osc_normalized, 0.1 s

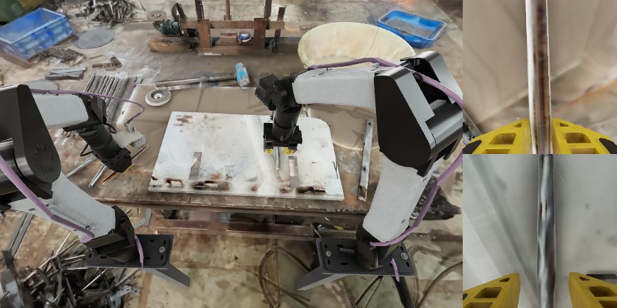R 286 -102 42, 2 1 -100, -4 -100 -1, 36. L 235 371 26, 4 2 -100, -57 -82 -4, 14. Camera -124 8 607, 57 4 -82, 3 -100 -3

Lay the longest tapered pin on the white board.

[0.004, -0.013, 0.069, 0.017, -0.024, -0.008, -0.13, 0.010, -0.016, 0.079, 0.012, -0.031, 0.011, 1.00]
